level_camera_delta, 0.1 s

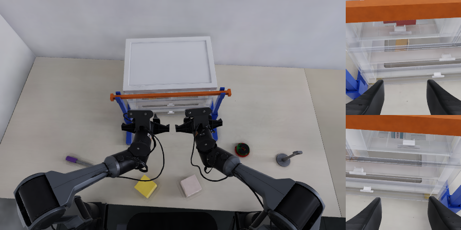R 83 761 344, -9 59 80, 99 -2 13, 48. L -91 754 334, 3 59 81, 100 -1 -3, 43. Camera 937, 0 91 41, 100 0 0

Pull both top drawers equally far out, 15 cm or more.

R498490522500501503501 L499495521500500500501
